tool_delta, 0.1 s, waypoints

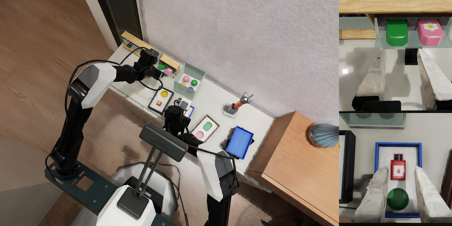R 65 800 215, 34 69 63, 88 -1 -47, 34. L -59 812 440, 36 77 53, 83 -1 -56, 40. Camera 888, 0 97 25, 100 0 0

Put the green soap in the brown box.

R500500500500500500501 L506494506500500500501
